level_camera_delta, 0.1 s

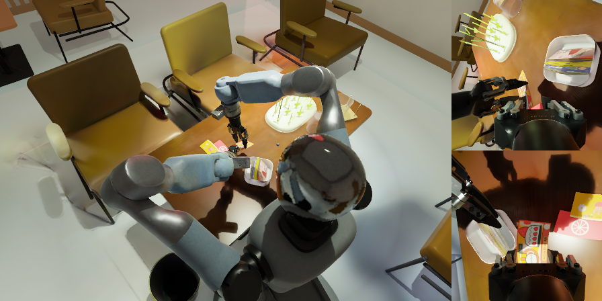R 82 991 793, 24 96 -15, -62 27 73, 57. L 66 952 711, 27 67 69, 4 71 -71, 29. Camera 1098, 1 79 61, 100 -1 0

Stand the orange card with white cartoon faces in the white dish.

R502497499500505499494 L499499504502503504501
